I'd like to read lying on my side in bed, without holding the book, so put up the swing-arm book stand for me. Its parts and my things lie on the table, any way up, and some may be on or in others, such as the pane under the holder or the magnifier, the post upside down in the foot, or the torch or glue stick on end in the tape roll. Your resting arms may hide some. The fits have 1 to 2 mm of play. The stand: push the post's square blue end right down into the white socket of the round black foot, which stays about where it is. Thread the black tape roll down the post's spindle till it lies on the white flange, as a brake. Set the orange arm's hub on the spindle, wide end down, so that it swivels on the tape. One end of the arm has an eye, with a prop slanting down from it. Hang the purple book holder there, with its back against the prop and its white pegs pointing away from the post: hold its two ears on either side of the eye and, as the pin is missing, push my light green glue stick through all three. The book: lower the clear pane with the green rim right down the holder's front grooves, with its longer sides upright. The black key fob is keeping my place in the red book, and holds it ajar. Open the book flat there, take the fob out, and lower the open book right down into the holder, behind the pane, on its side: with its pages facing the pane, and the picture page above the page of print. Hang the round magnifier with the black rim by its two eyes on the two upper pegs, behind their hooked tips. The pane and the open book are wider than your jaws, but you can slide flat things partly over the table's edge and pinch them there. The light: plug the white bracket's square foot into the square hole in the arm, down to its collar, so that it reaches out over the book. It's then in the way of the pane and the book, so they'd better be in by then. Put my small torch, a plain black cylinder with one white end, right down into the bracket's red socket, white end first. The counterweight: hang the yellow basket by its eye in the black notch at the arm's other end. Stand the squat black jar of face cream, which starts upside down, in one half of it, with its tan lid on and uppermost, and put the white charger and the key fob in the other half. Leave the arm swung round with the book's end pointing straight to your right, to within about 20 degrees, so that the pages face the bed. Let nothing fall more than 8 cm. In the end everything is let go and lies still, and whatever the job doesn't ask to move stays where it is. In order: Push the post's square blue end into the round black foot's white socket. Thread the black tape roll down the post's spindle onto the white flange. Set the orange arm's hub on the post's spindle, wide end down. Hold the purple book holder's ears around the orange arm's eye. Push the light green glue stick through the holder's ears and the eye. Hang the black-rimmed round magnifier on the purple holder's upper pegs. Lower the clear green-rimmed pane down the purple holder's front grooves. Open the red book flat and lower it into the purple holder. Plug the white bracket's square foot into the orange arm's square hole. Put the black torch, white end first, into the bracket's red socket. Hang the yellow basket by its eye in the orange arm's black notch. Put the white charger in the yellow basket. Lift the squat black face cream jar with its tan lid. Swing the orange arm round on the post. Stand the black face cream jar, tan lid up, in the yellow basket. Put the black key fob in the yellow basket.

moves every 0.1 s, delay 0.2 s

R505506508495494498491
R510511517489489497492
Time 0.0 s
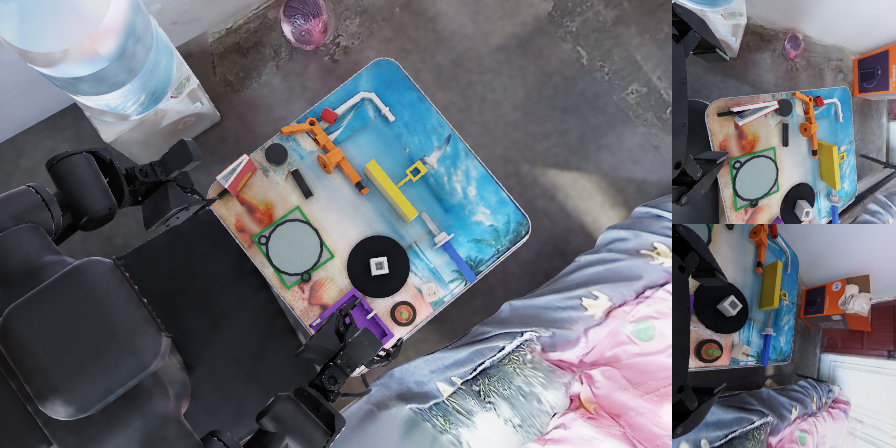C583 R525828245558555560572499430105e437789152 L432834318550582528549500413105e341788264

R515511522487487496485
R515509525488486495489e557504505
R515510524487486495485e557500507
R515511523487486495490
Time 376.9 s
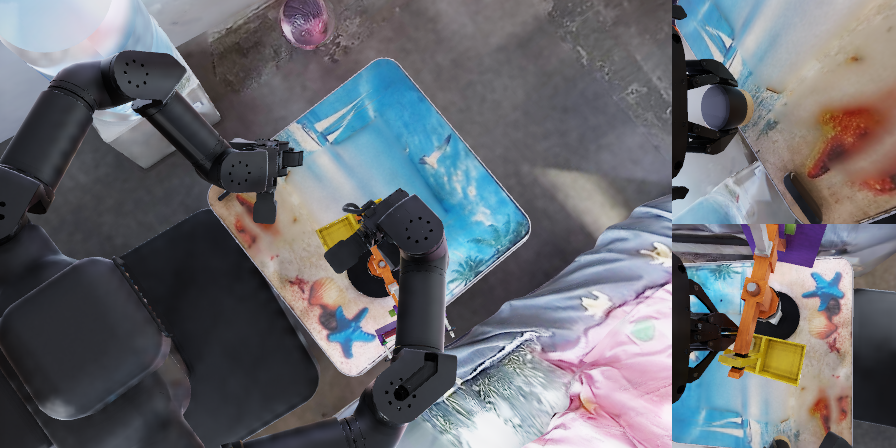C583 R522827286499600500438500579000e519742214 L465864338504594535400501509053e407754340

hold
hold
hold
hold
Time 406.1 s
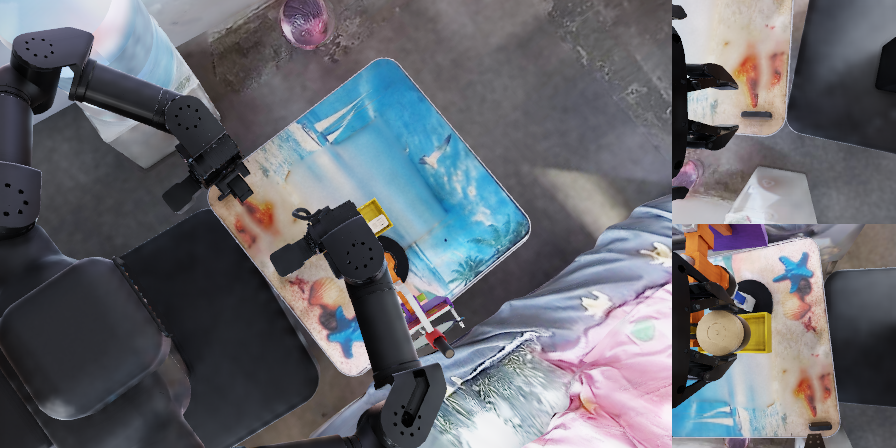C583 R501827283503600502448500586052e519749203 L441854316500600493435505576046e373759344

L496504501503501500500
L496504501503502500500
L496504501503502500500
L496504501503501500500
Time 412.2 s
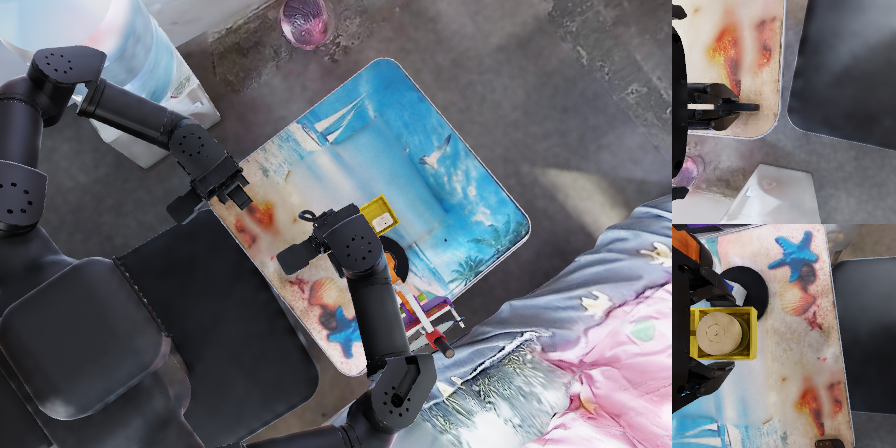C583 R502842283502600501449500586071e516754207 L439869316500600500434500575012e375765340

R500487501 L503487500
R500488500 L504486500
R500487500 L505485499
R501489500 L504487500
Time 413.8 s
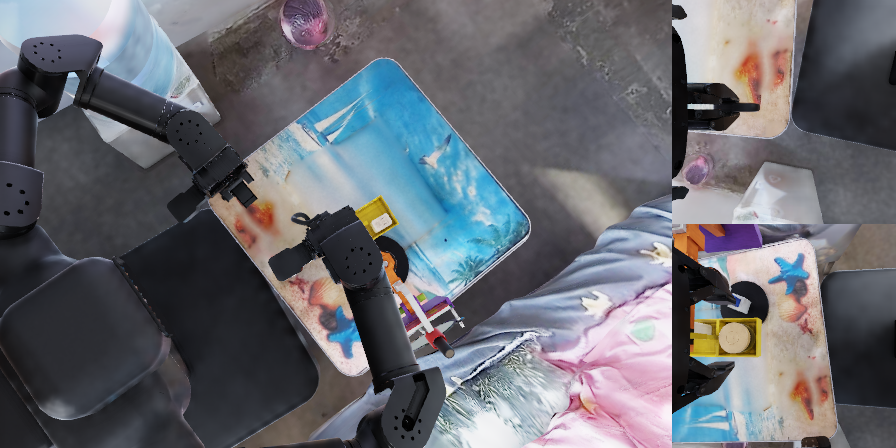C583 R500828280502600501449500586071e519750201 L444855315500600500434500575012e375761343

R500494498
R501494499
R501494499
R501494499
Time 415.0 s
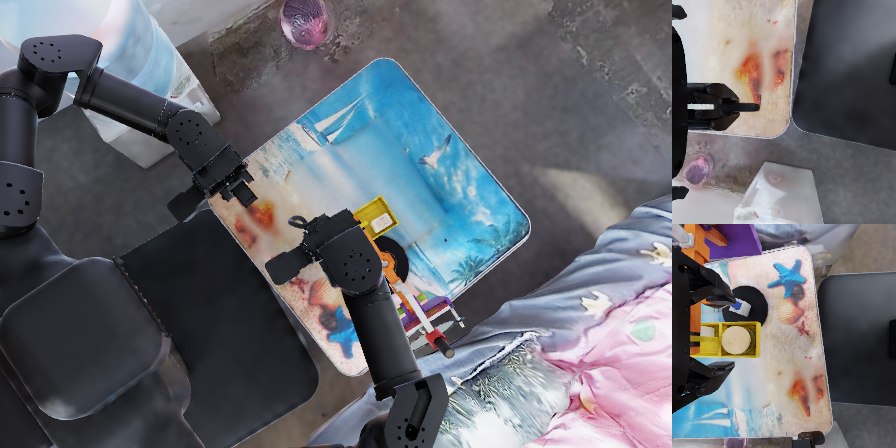C583 R499823278502600501449500586071e520748199 L444855315501600500434500575012e375761343

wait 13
R500497496 L505499499
R500494492 L511497498
R500492490 L516496498499501499490
R500492489 L516497499
R500492489 L515497499499501499490
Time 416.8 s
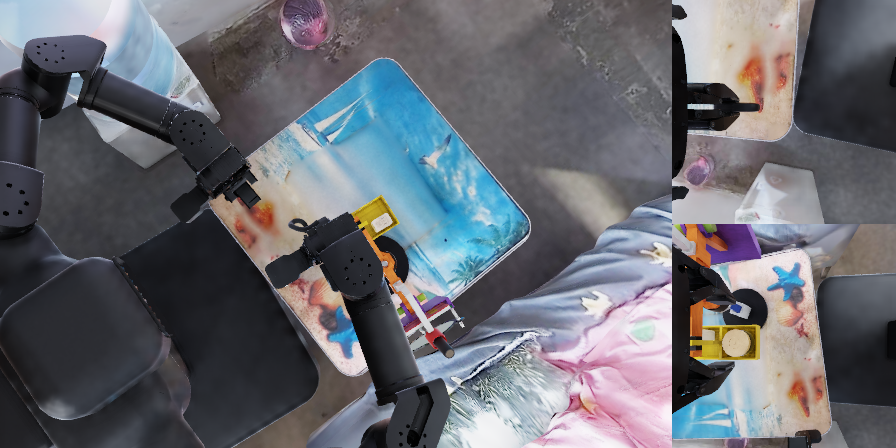C583 R499821276502600501449500586071e521747196 L447854315501600500435501576012e377761342

R499492490 L514497498
R499492490 L515496499499500499490
R500494491 L513497498
R500495490 L513497499499501499490
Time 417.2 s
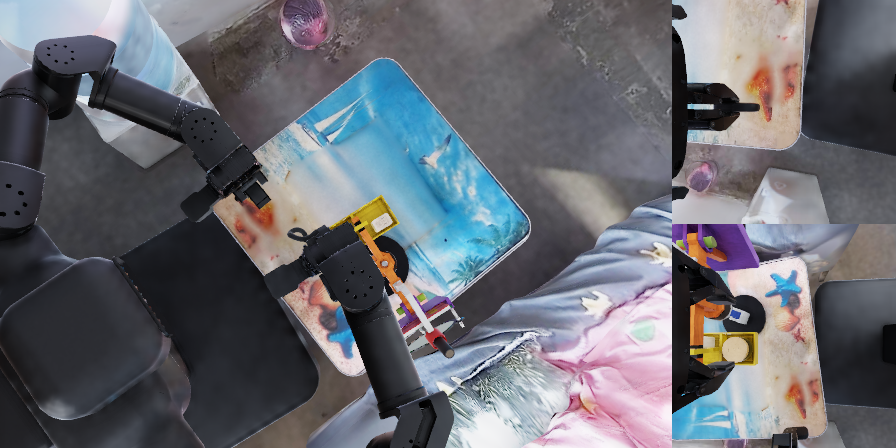C583 R499818271502600501449500586071e522746192 L453852314502600498436503576012e381762342

R500495489 L513497498
R499494488 L515496499499501498490
R500494488 L515496499
R500495488 L515496499
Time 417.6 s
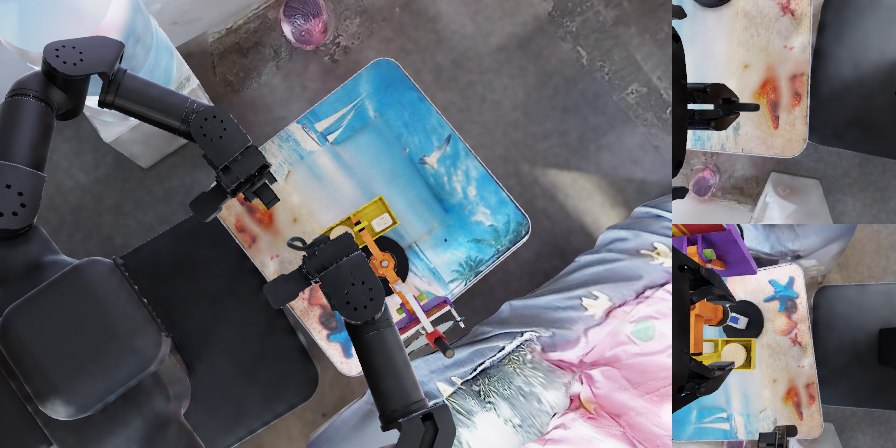C583 R499816267502600501449500586071e522744188 L458851313503600497437505577012e385762342

R500495488 L515496498499500499490
R499495488 L515497499499501498490
R500495490 L513497499
R500496490 L513497499
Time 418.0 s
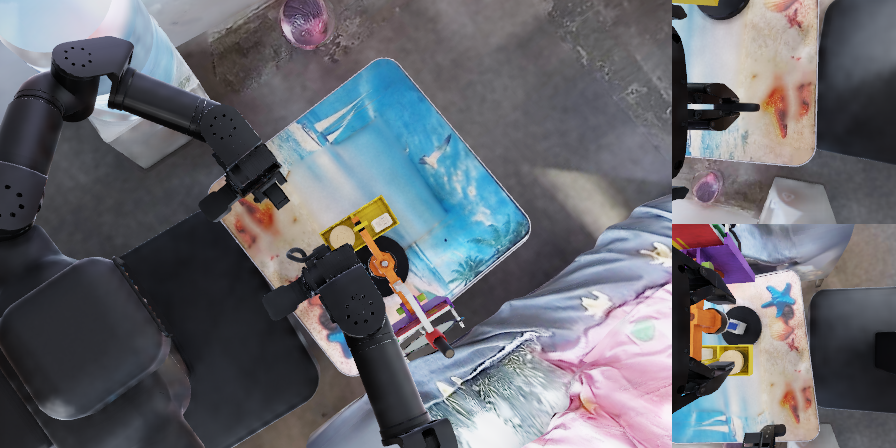C583 R499814262502600501449500586071e523743182 L464849312505600496437507578012e390762341

R500496489 L514496499500500499490
R499496487 L515496499499501498490
R499496487 L514496499
R499496487 L514496499
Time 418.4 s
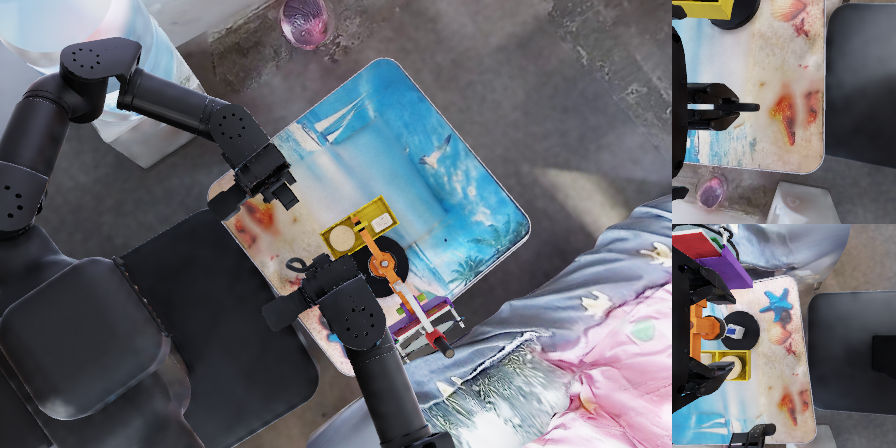C583 R499812258502600501449500586071e522742178 L469848312507600495438508578012e393762341

R500496487 L515495499500500498490
R500496487 L515496499
R500496489 L513497499500501499490
R499496490 L513496498499501498490
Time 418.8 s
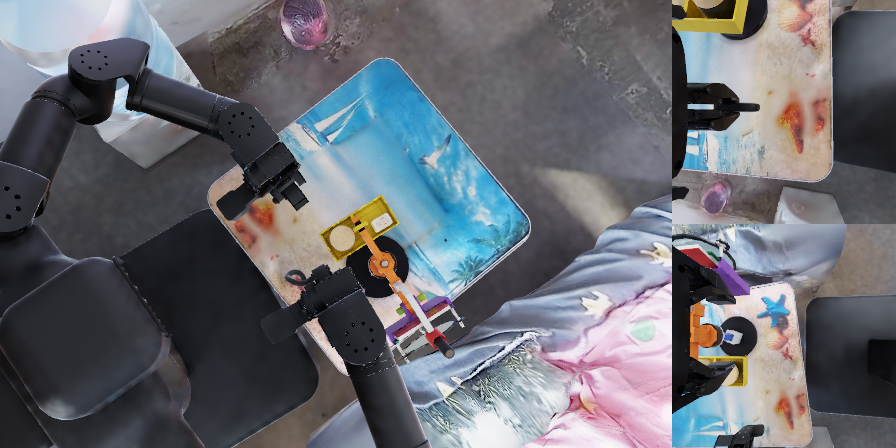C583 R499811252502600501449500586071e522740173 L475846312509599495439510578012e397762340

R499496489 L514496499
R500496487 L515496499500500498490
R500495487 L515495498
R500495487 L514496499500501498490
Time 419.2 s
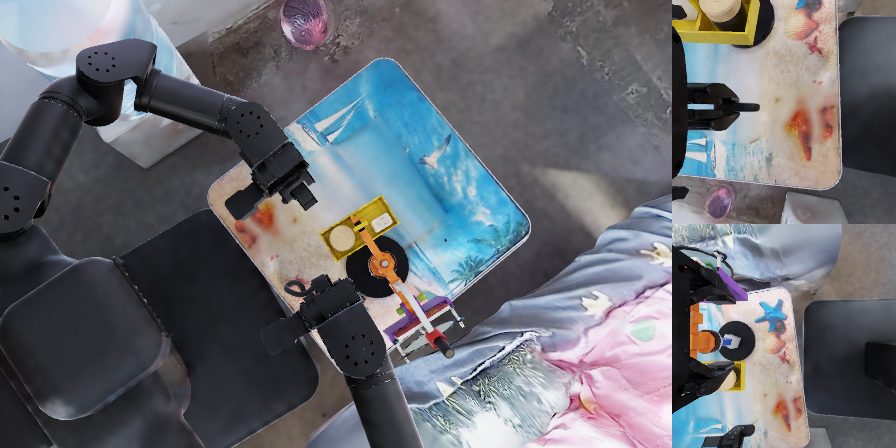C583 R498809247502600501449500586071e521738167 L481844311511599494440512579012e401761339

R499496488 L515496499
R499496488 L515496499500501498490
R499496490 L513496498
R500498494 L512496499500500498490
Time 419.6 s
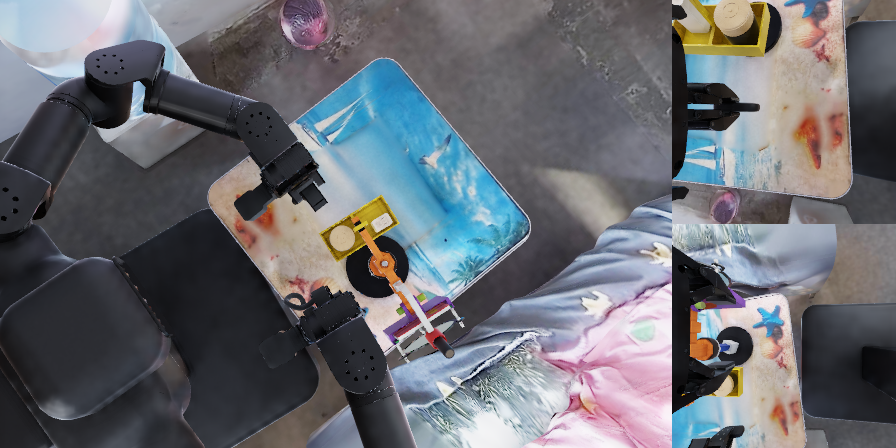C583 R498807243502600501449500586071e520737163 L486842310513599494441513580012e404761338

L514496498
L515496498501500498490
L515495498501501497490
L515496498
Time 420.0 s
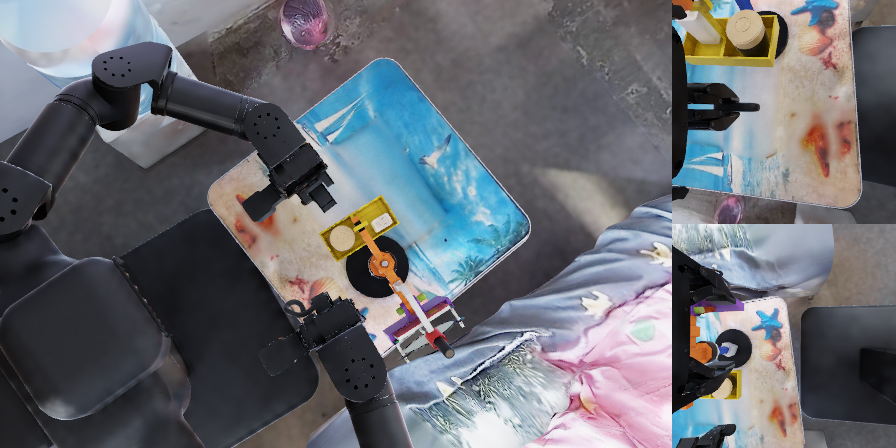C583 R498807241502600501449500586071e519736161 L491841309515599494442514580012e408761336

L515496498500501498490
L515496498500500497490
L512496499
L513496498500501498490
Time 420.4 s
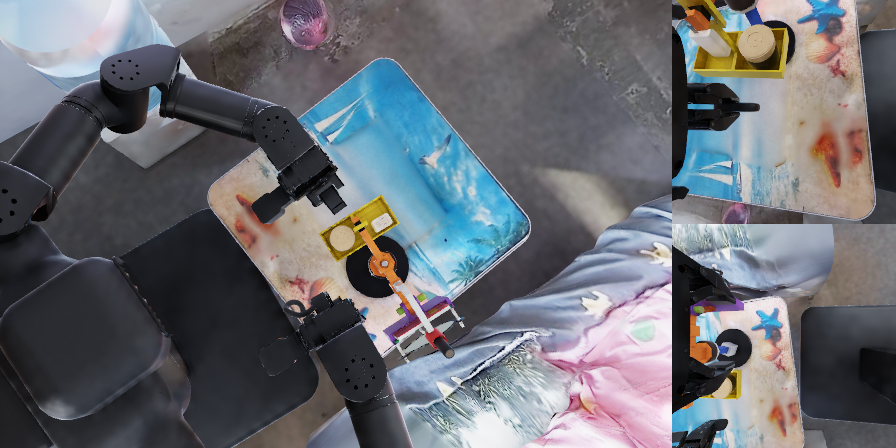C583 R498807241502600501449500586071e519736161 L497839309519598494443516581012e412760335

L515496498501501497490
L515496498501500497490
L514497496501500498490
L515496497501501497490
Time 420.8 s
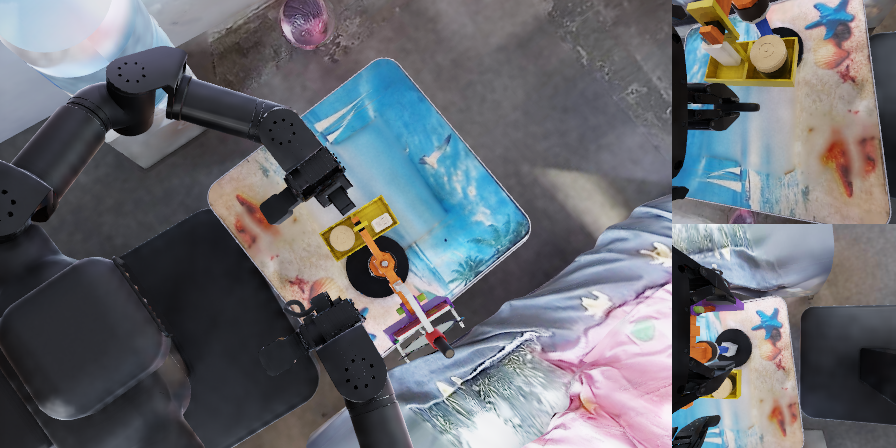C583 R498807241502600501449500586071e519736161 L502837308522597495444517581012e415759334

L515496497501501497490
L514497498
L512497497500500498490
L511498497501501497490
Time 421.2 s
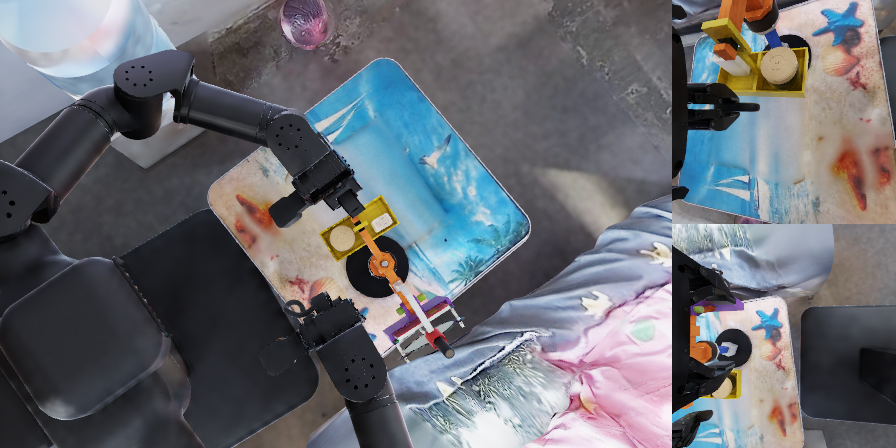C583 R498807241502600501449500586071e519736161 L508835306526597496445518582012e418759332

L510499497
L510498496501500498490
L508499498
L507499497501501498490
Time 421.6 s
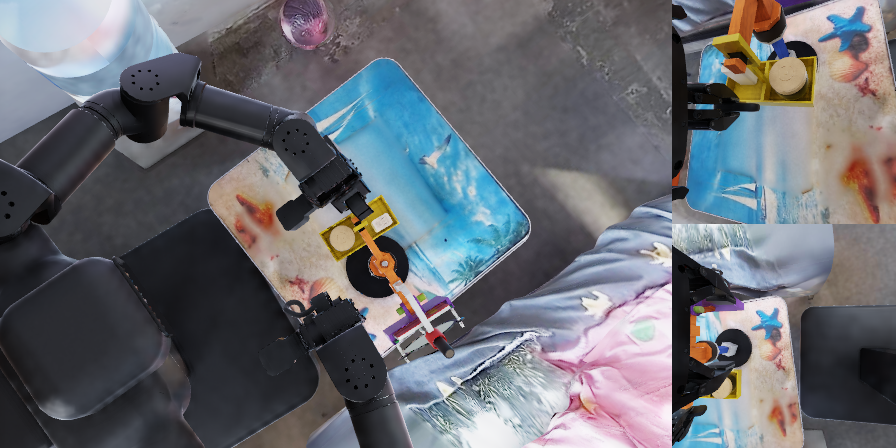C583 R498807241502600501449500586071e519736161 L512834305529596497446519582012e421758330

L507499497
L506500497
L506500497500500499490
L505500498500500498490
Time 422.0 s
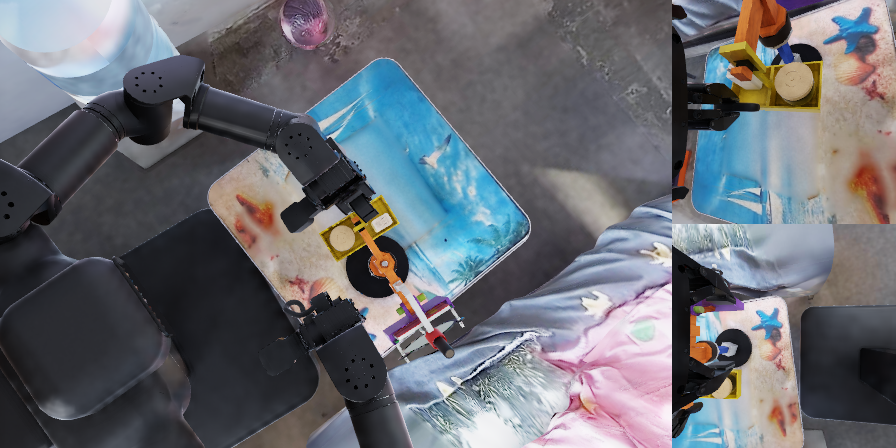C583 R498807241502600501449500586071e519736161 L515834304530595498447519583012e422758329

L505500498
L504500497501501499490
L505500497
L505500498
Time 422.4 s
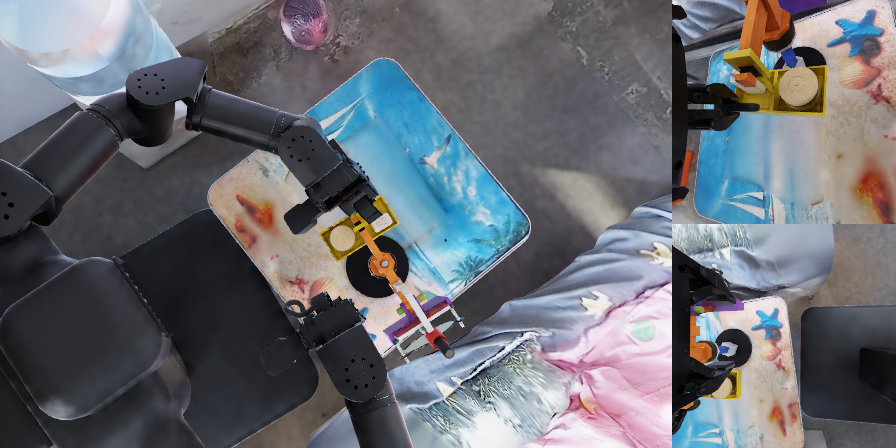C583 R498807241502600501449500586071e519736161 L517833304532595498448520583012e423758329

L505500498500500499490
L504500499
L504500498501500499490
L505500498
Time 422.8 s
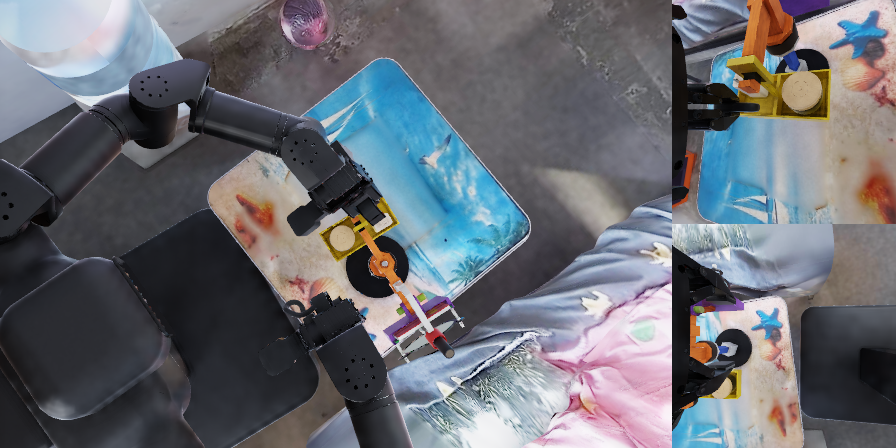C583 R498807241502600501449500586071e519736161 L518833303533594498448520583012e424757328

L504500497500501499490
L503500498
hold
hold
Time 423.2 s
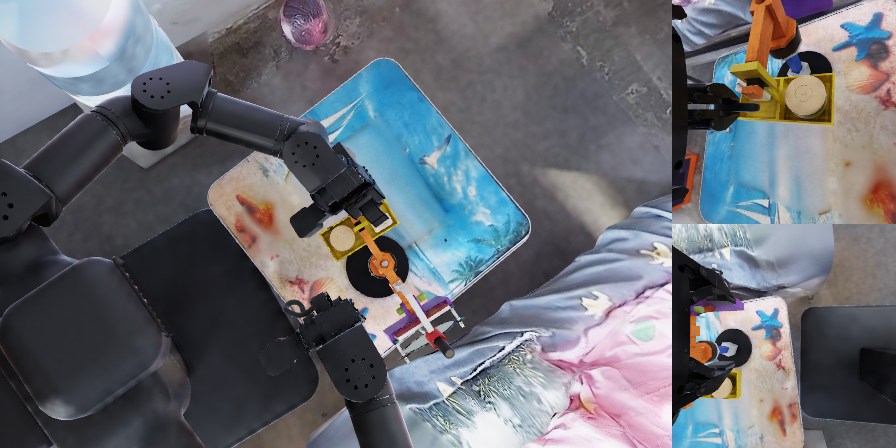C583 R498807241502600501449500586071e519736161 L520832303535594498449520583012e425757327

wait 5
L500504500
L500506500
L500507499501500501490
L499507498
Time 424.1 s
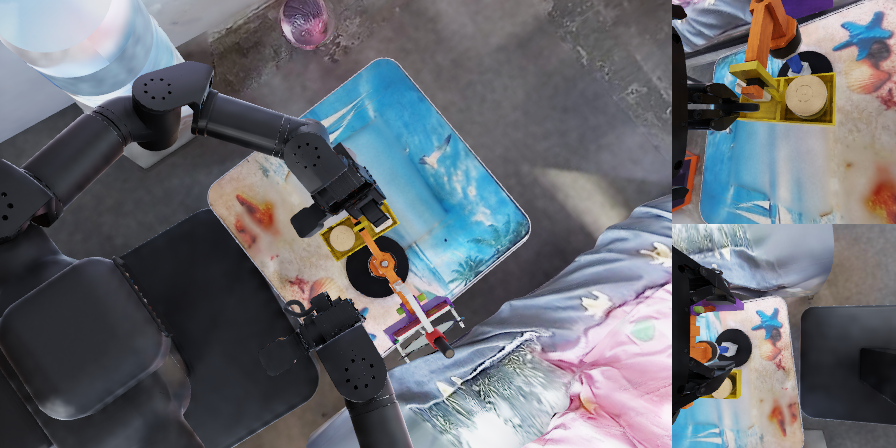C583 R498807241502600501449500586071e519736161 L521833303535594499449520584012e426757327

L499507498
L499507500
L499507499
L499507499
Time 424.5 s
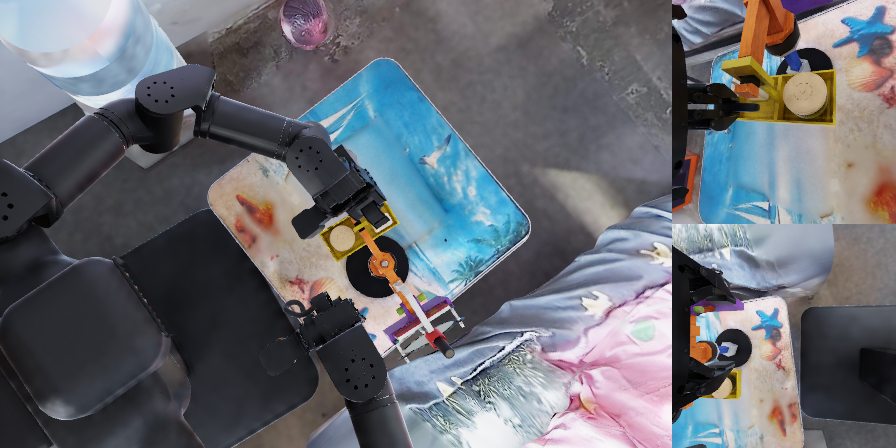C583 R498807241502600501449500586071e519736161 L521835302534594499449519584012e426758326

L499507499
L499506499
L499505499
L499506499
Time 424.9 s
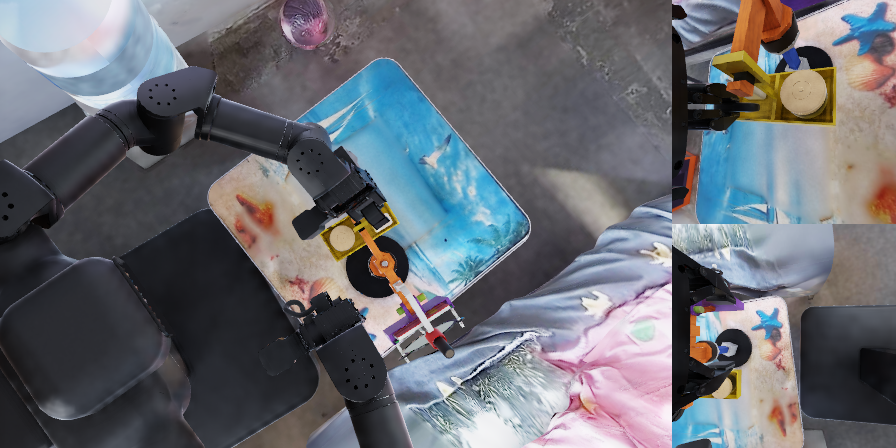C583 R498807241502600501449500586071e519736161 L521837302534594499449519584012e427758325

L499506499
L498507499
L499506499
L499504499500500501514
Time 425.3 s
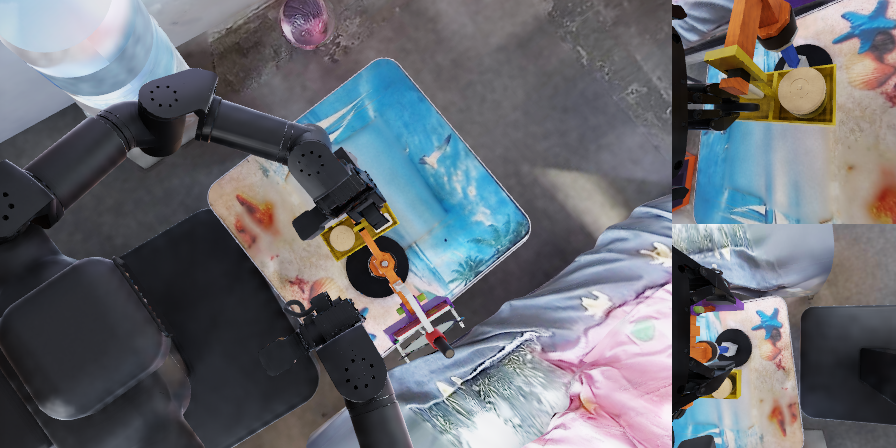C583 R498807241502600501449500586071e519736161 L521839302534594499449519584012e427759324

L499502499500500501510
L499501499500500501507
L499501500
hold
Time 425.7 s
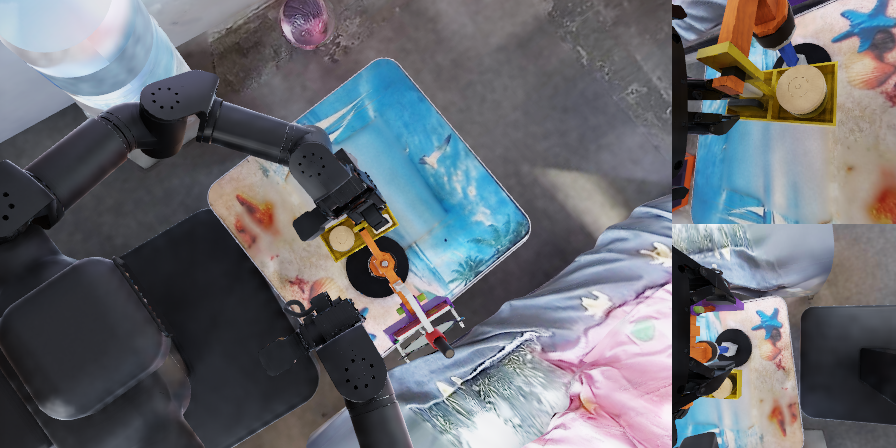C583 R498807241502600501449500586071e519736161 L521840302533594499449519584020e427759324

hold
hold
hold
hold
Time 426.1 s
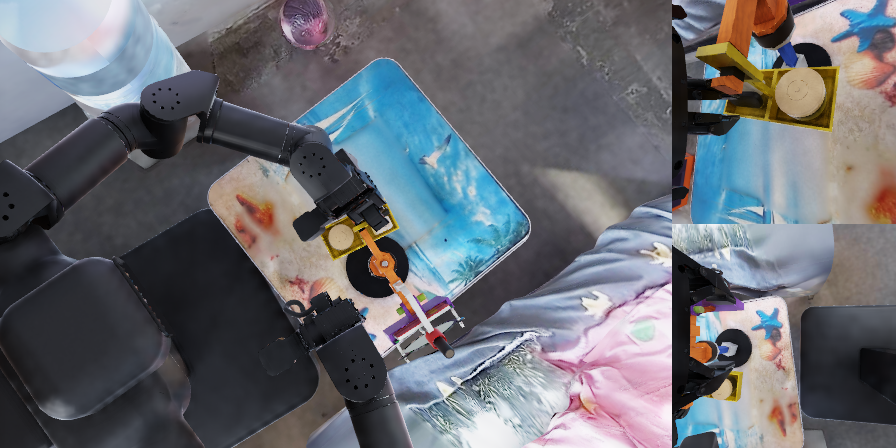C583 R498807241502600501449500586071e519736161 L521840302533594499449518584020e427759324

hold
L498495502
L497489504
L497485504
L497484504
L496485504
L496485505
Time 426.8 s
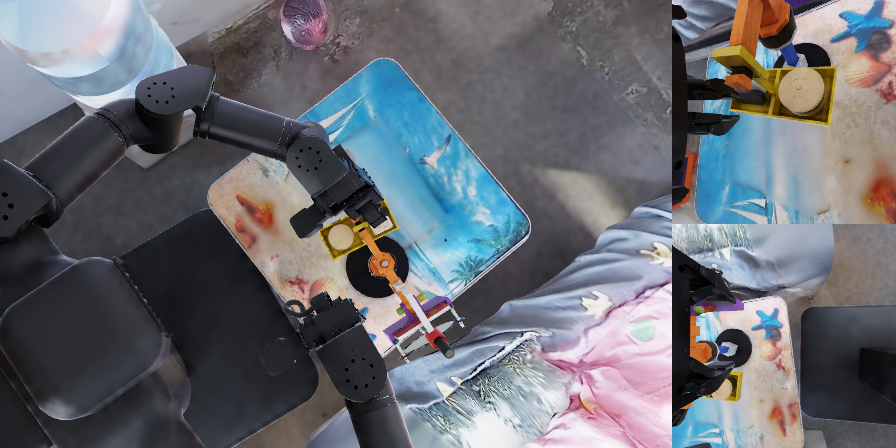C583 R498807241502600501449500586071e519736161 L519836303533595500449518584020e425758327

L497488503
L496489504500500499518
L494489505500500499518
L493488507499500499512
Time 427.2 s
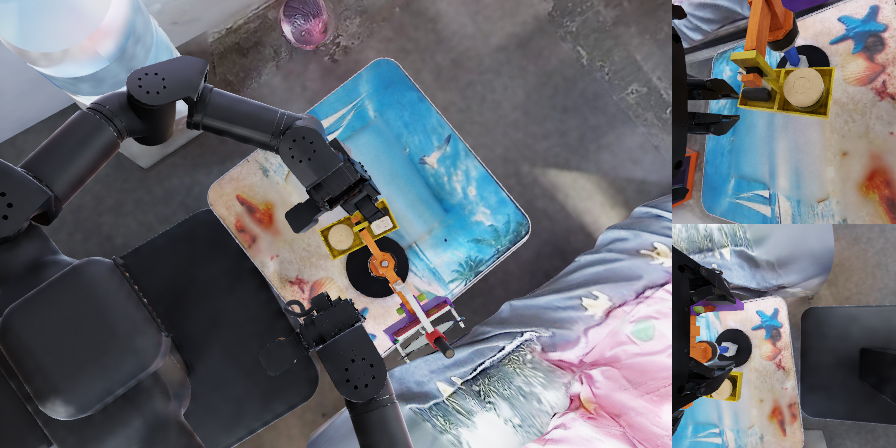C583 R498807241502600501449500586071e519736161 L516831306533594500449518584030e422756330

L493487506
L493488507
L494488506
L495490505
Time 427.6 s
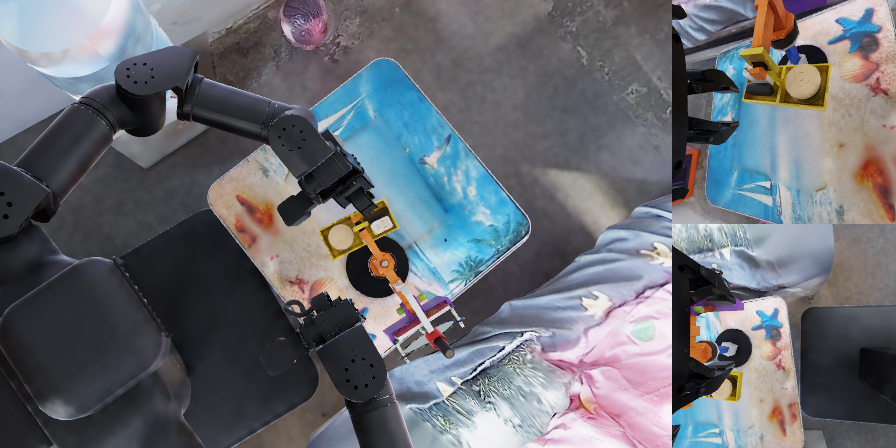C583 R498807241502600501449500586071e519736161 L513827308533594499449519584037e419755333

L494491504500500500513
L491491504500500501513
L490490506500500500509
L490490506
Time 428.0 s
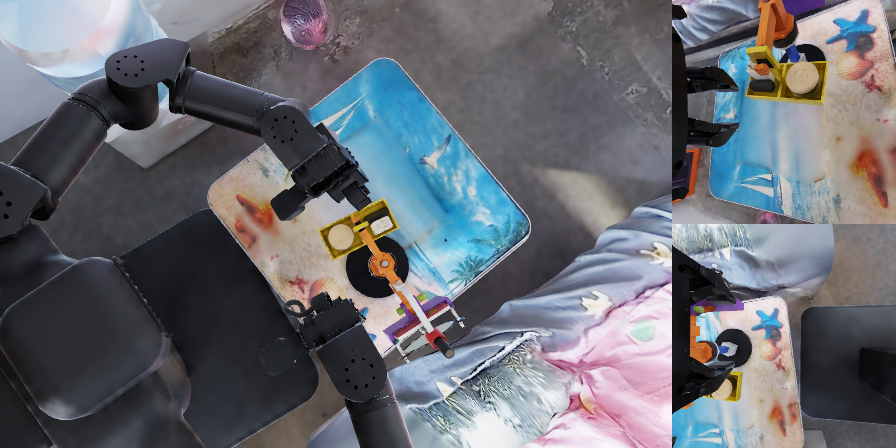C583 R498807241502600501449500586071e519736161 L510824310532595499448518584048e416754336

L490491505500499500500
L490491504
L490491505500500501500
L494494503
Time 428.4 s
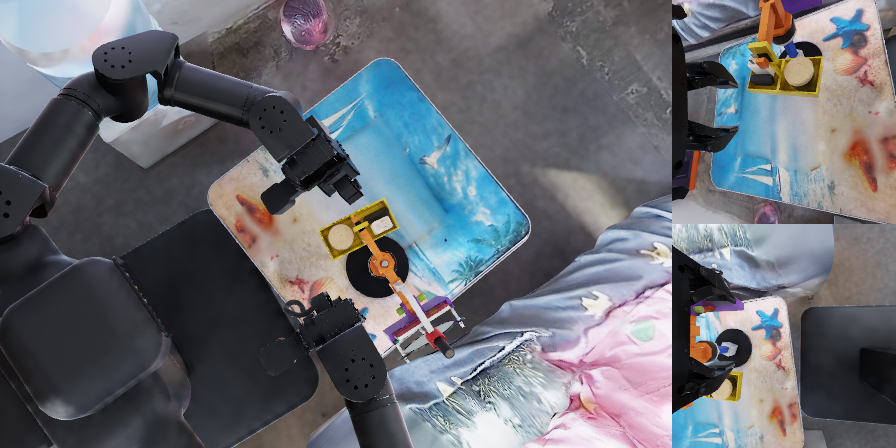C583 R498807241502600501449500586071e519736161 L506820313532595500448518583050e412753339

L494494503500500500511
L489494504500500500511
L487493505500499501507
L488493503
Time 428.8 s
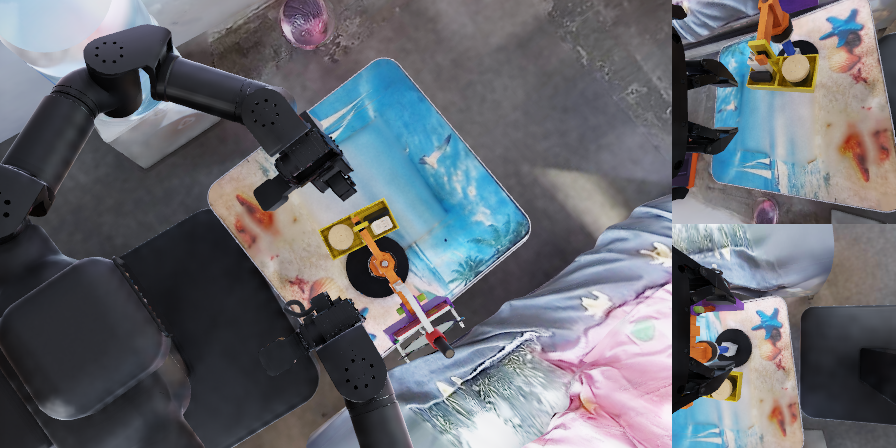C583 R498807241502600501449500586071e519736161 L501818315530595500447516583059e408752341

L488494503499500501500
L487494504
L488494504500500501500
L488494504
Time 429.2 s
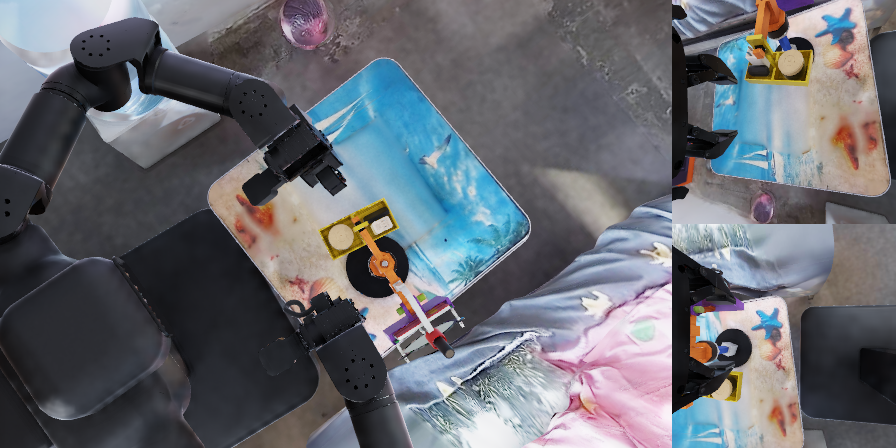C583 R498807241502600501449500586071e519736161 L496816316528596500447516583060e404751343

L493496502
L494496502500499501511
L492496501500499501511
L492495503500500500507
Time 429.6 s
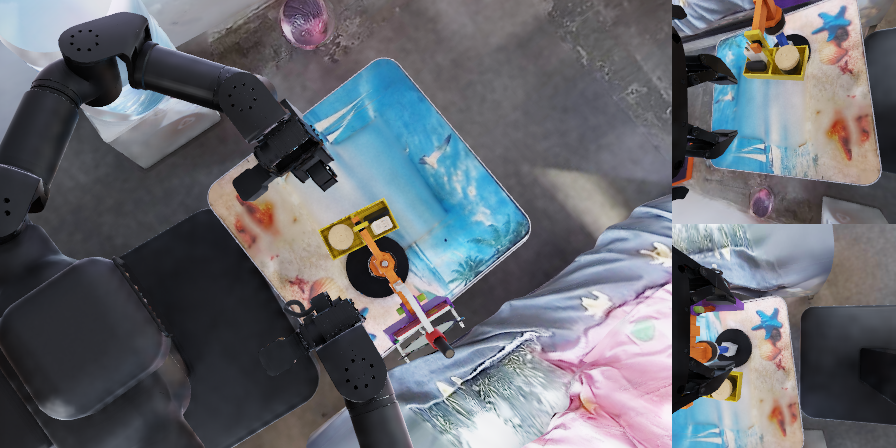C583 R498807241502600501449500586071e519736161 L492815318527596500446515583066e400750344

L492495503
L493496503500500501500
L494496502
L495496502
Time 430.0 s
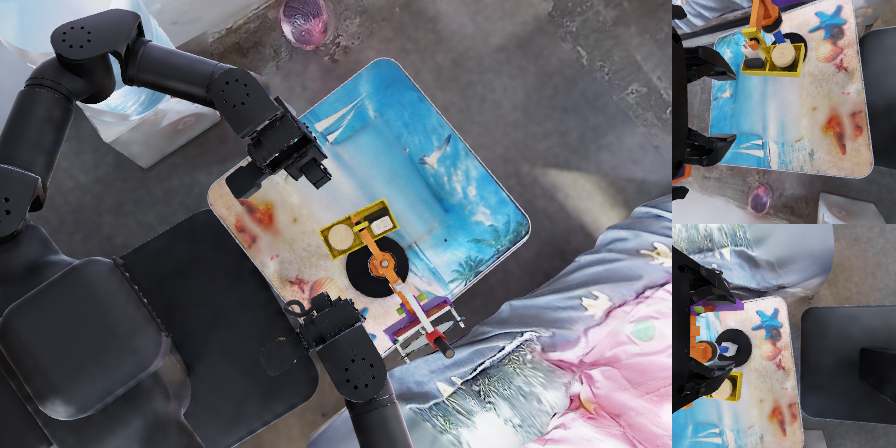C583 R498807241502600501449500586071e519736161 L489813319526597500446514583070e398749345

L495497502
L496497502
L496497501
L496497501500499501500
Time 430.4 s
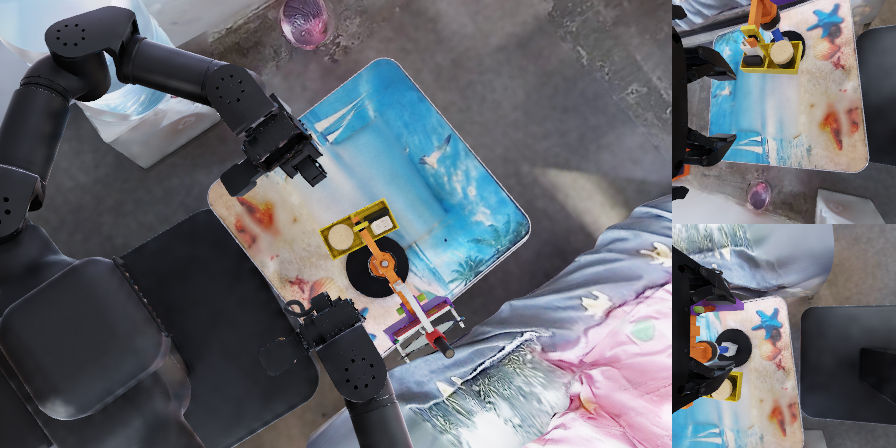C583 R498807241502600501449500586071e519736161 L487813320525597500446514583070e397749346

L496497501
L496497501
L496497502
L497497502
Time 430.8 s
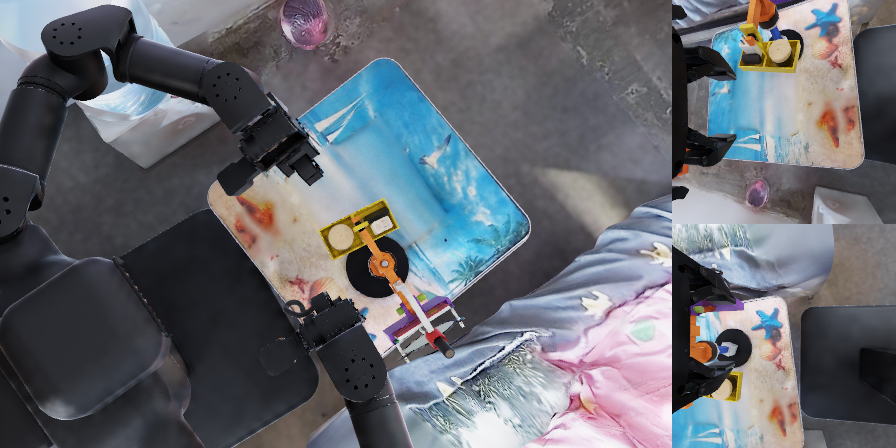C583 R498807241502600501449500586071e519736161 L485812320524597500445513582070e395748346

L496497501
L496497501
L496497501500500501500
L497498501
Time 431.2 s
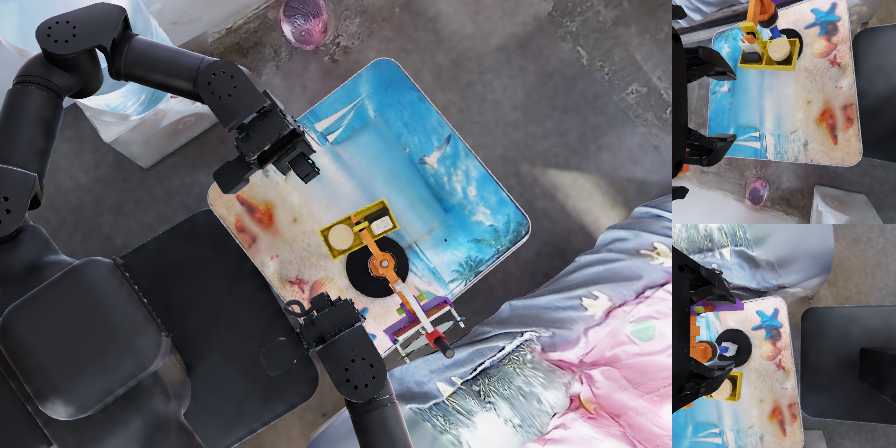C583 R498807241502600501449500586071e519736161 L483811321524597500445513582070e394748347

L499498501
hold
hold
hold
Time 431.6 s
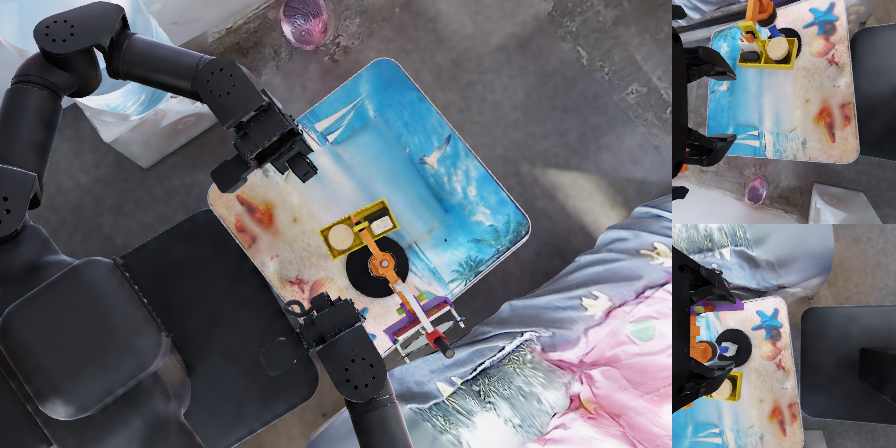C583 R498807241502600501449500586071e519736161 L483811321523597500444513582070e393748347

hold
hold
hold
hold
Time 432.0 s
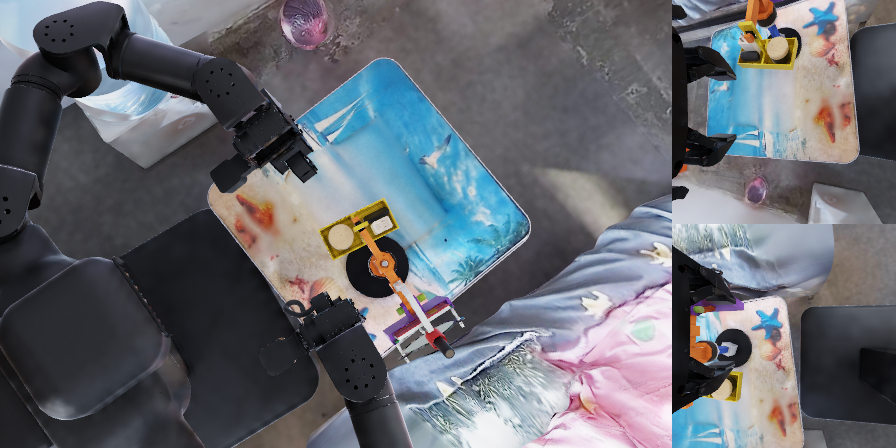C583 R498807241502600501449500586071e519736161 L483811321523597500445513582070e393748347

hold
hold
hold
hold
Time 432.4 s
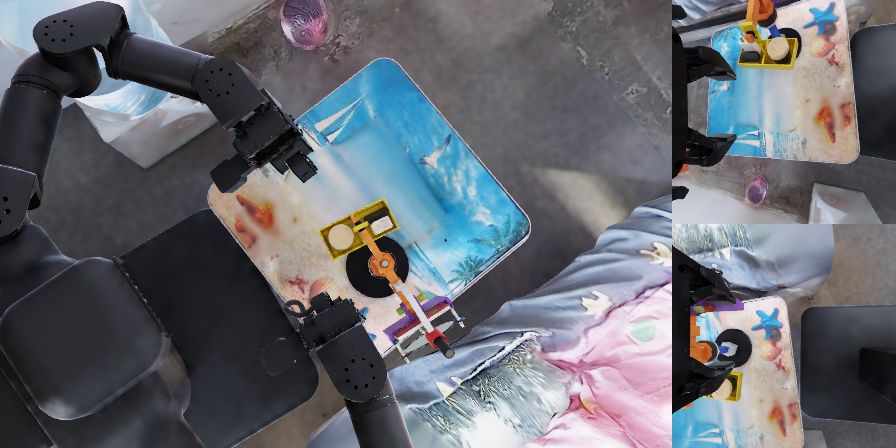C583 R498807241502600501449500586071e519736161 L483810321523597500445513582070e393748347

hold
hold
hold
hold
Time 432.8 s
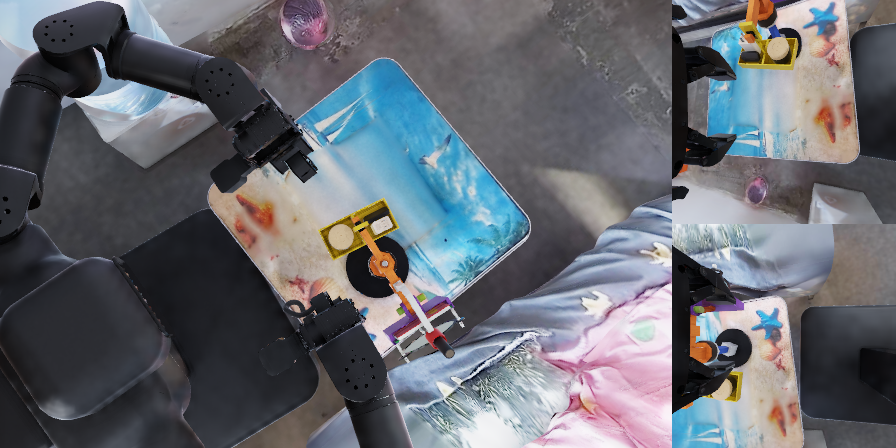C583 R498807241502600501449500586071e519736161 L483810321523597500445513582070e393748347

done
